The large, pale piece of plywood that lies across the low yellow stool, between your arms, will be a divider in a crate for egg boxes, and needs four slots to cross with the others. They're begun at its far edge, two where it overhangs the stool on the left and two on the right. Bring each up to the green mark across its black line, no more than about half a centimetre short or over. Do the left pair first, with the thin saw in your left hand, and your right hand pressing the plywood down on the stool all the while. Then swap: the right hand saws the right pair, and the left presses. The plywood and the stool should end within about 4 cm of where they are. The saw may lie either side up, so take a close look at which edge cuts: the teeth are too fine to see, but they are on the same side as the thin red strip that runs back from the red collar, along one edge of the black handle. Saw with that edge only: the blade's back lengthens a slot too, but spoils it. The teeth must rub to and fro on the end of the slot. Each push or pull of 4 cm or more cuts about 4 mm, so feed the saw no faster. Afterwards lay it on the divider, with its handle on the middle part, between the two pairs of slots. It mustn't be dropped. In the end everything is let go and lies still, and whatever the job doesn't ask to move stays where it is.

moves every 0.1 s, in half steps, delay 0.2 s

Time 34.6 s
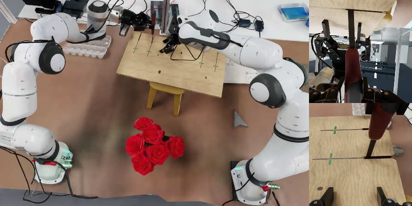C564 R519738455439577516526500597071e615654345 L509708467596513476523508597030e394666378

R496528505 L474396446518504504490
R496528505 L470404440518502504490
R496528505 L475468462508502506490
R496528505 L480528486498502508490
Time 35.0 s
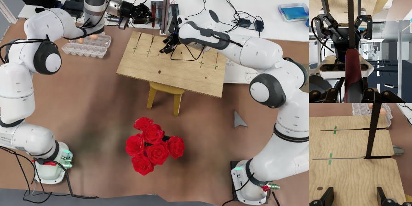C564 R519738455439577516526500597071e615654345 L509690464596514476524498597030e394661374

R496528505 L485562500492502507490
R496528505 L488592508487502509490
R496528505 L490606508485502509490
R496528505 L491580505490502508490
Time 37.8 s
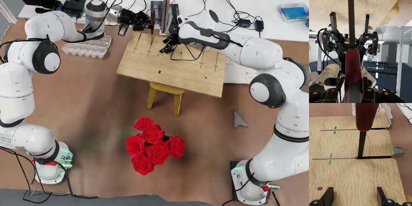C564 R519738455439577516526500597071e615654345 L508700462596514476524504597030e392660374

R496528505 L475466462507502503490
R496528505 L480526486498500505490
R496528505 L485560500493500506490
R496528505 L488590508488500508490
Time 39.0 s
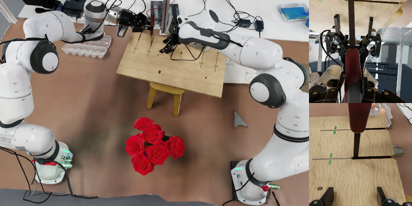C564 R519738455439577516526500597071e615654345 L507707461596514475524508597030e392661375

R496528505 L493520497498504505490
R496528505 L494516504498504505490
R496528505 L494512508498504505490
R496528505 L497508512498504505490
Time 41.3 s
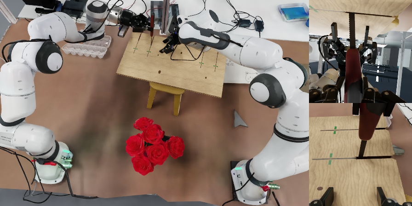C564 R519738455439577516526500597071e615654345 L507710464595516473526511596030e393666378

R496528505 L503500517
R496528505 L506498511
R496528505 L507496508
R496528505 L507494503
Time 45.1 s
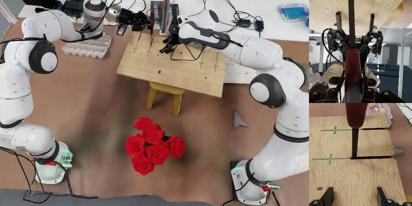C564 R519738455439577516526500597071e615654345 L507706460595516474525508597030e392660374

R496528505 L488454477509500500490
R496528505 L485414469516500499490
R496528505 L484392464520500496490
R496528505 L478388457520500496490
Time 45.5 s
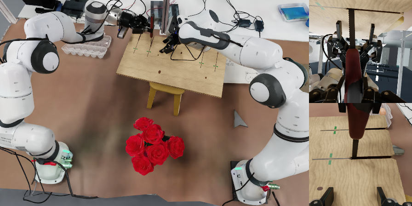C564 R519738455439577516526500597071e615654345 L507705460595516474525507597030e392660374

R496528505 L474396451520500496490
R496528505 L478460470509500500490
R496528505 L484520493499500502490
R496528505 L487552505492500503490
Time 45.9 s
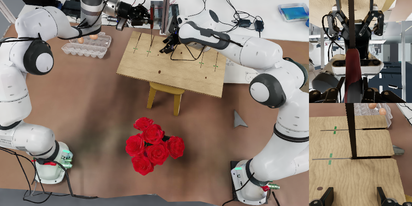C564 R519738455439577516526500597071e615654345 L507688457596516475525497597030e391655370

R496528505 L491582511488500503490
R496528505 L492596514485500504490
R496528505 L493572510489500504490
R496528505 L494574508489500504490
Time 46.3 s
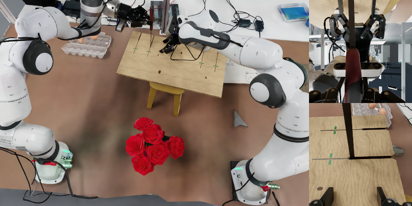C564 R519738455439577516526500597071e615654345 L507697458595516475525503597030e391655371

R496528505 L494576508489500506490
R496528505 L493556506491500505490
R496528505 L491506491499500502490
R496528505 L487456474509500500490
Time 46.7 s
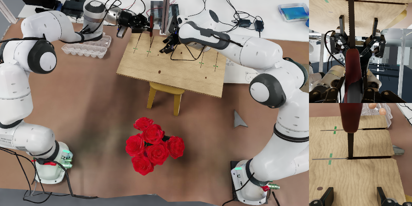C564 R519738455439577516526500597071e615654345 L507708459595515474525509597030e391659373

R496528505 L485414469516500499490
R496528505 L483392461519500498490
R496528505 L479388455521500498490
R496528505 L475396449519500498490
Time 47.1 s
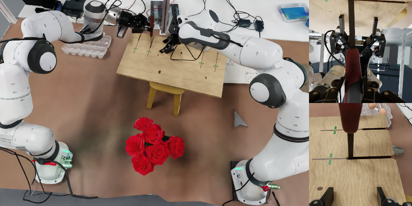C564 R519738455439577516526500597071e615654345 L507701458595515475525504597030e391657372

R496528505 L478460470509500500490
R496528505 L483522494499500502490
R496528505 L486554507493498501490
R496528505 L490584513488500503490
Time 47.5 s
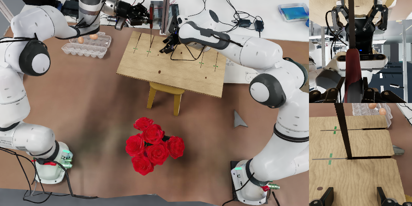C564 R519738455439577516526500597071e615654345 L506688455596516475525498597030e390652368

R496528505 L492596514485500504490
R496528505 L491572509489500504490
R496528505 L492574507489500504490
R496528505 L495576506489500504490
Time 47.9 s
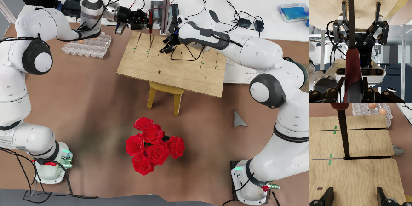C564 R519738455439577516526500597071e615654345 L506701457595516475525505597030e390655370

R496528505 L494556504492500503490
R496528505 L492508490501500503490
R496528505 L487456474509502500490
R496528505 L486414467516502499490
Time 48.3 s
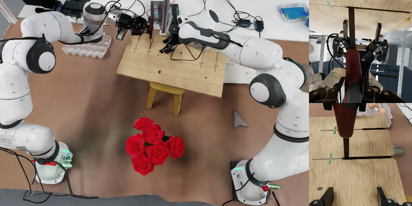C564 R519738455439577516526500597071e615654345 L506709457595515474524510596030e390658373

R496528505 L483392461519500498490
R496528505 L479388455521500497490
R496528505 L473396448521500497490
R496528505 L477460468509500500490
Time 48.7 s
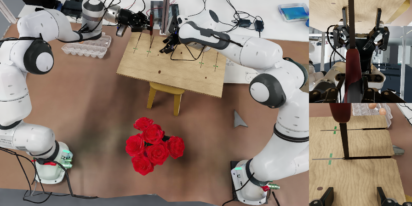C564 R519738455439577516526500597071e615654345 L507696456596516475525502597030e390654369

R496528505 L482520492499500502490
R496528505 L487552505492500503490
R496528505 L491582511488500503490
R496528505 L492596512485500504490
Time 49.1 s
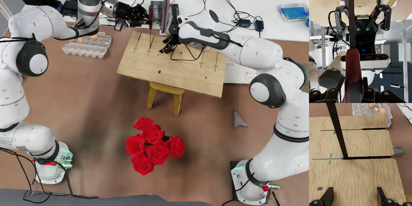C564 R519738455439577516526500597071e615654345 L506690454596516475525499597030e389651366

R496528505 L493574510489500504490
R496528505 L492576507489500504490
R496528505 L493576506487500505490
R496528505 L494556504491502505490
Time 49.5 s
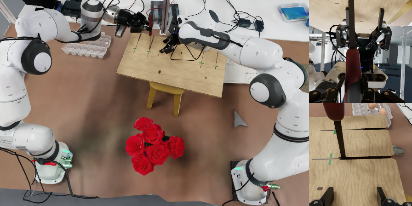C564 R519738455439577516526500597071e615654345 L506703455596516475525506597030e390655370

R496528505 L491508487499502502490
R496528505 L488458473509502500490
R496528505 L485416465516502499490
R496528505 L484394458519502498490
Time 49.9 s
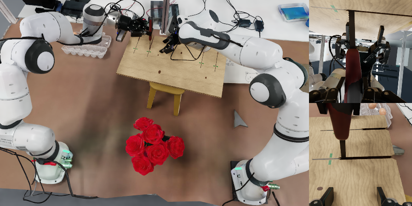C564 R519738455439577516526500597071e615654345 L506708456596515475524509597030e390656371

R496528505 L479388451521500498490
R496528505 L474394446519500498490
R496528505 L476458467509500500490
R496528505 L483520490497500501490
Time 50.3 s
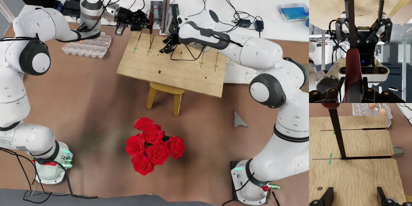C564 R519738455439577516526500597071e615654345 L506692453596516476525499597030e389651367

R496528505 L486552502493500501490
R496528505 L490584508488500503490
R496528505 L491596511485500504490
R496528505 L492574507489500504490
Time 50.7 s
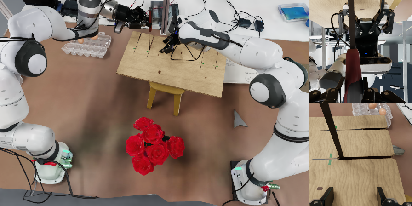C564 R519738455439577516526500597071e615654345 L505693452596516476525501597030e389650366

R496528505 L493576506489500504490
R496528505 L494578504487502505490
R496528505 L495558502491502505490
R496528505 L491508487499502502490
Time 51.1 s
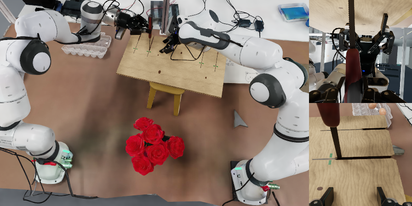C564 R519738455439577517526500597071e615654345 L505705453596516475524508597030e389654369

R496528505 L486458472509502500490
R496528505 L485416465516502499490
R496528505 L482394457521502498490
R496528505 L479388451521502498490
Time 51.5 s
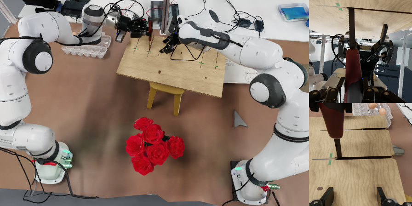C564 R519738455439577516526500597071e615654345 L505705453596515475524507597030e389654369

R496528505 L475394445519500498490
R496528505 L477458468509500500490
R496528505 L483518490497500501490
R496528505 L485552504493500501490
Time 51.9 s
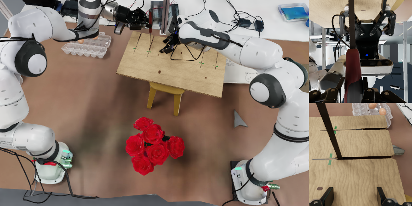C564 R519738455439577517526500597071e615654345 L505688450596517476525497597030e388649364

R496528505 L488584512488500503490
R496528505 L492592514486500502490
R496528505 L492574512489500504490
R496528505 L494564508490502502490
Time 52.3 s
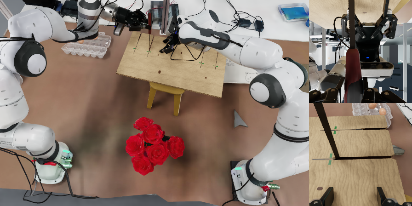C564 R519738455439577517526500597071e615654345 L505697451596516475524503597030e388650365

R496528505 L494552508492502503490
R496528505 L495546506494502504490
R496528505 L494534504
R496528505 L494528499
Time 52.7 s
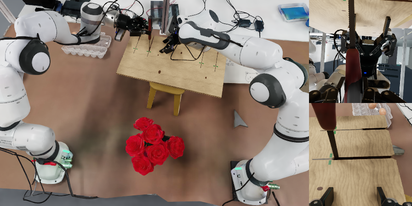C564 R519738455439577517526500597071e615654345 L505706452596515475524508597030e389653369

R496528505 L494524495498502504490
R496528505 L496518500
R496528505 L497514507
R496528505 L499510513
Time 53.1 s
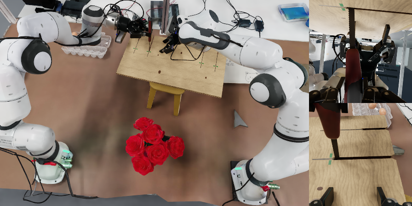C564 R519738455439577517526500597071e615654345 L505709453596515475524510597030e389655371

R496528505 L499508517
R496528505 L501508518
R496528505 L501510516
R496528505 L499510511499504506490
